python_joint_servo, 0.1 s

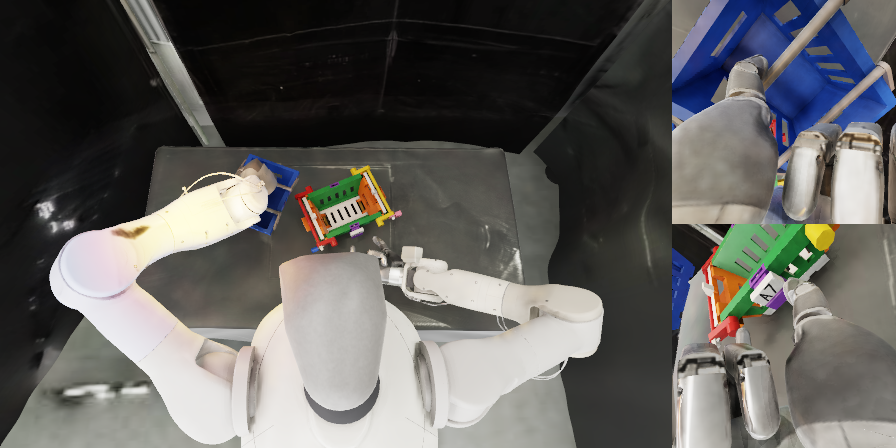R joints 72 -68 -25 118 125 -7 -18, 356 -88 113, 91 37 -18, 38 -93 -2, 57, tips -55 -61 201, -52 -130 201, -25 -77 96, -5 -80 91, 13 -87 82. L joints 132 -40 -55 108 -95 19 -20, 487 217 211, 20 46 -87, 92 -39 0, 81, tips -57 52 198, -59 149 197, -25 77 98, -4 79 93, 14 85 83. Camera 47 2 1210, 32 -1 -95, -3 -100 0
right.servo_j([1.256, -1.192, -0.428, 2.053, 2.177, -0.119, -0.310])
right.gripper.move(0.057)
right.move_thumb(-0.055, -0.061, 0.201)
right.move_index(-0.052, -0.130, 0.201)
right.move_middle(-0.025, -0.077, 0.096)
right.move_ring(-0.005, -0.080, 0.091)
right.move_little(0.013, -0.087, 0.082)
left.servo_j([2.297, -0.703, -0.958, 1.888, -1.658, 0.325, -0.346])
left.gripper.move(0.081)
left.move_thumb(-0.057, 0.052, 0.198)
left.move_index(-0.059, 0.149, 0.197)
left.move_middle(-0.025, 0.077, 0.098)
left.move_ring(-0.004, 0.079, 0.093)
left.move_little(0.014, 0.085, 0.083)

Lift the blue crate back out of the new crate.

right.gripper.move(0.059)
right.move_thumb(-0.055, -0.062, 0.201)
right.move_index(-0.052, -0.129, 0.201)
left.servo_j([2.229, -0.757, -1.001, 1.848, -1.626, 0.308, -0.441])
left.gripper.move(0.039)
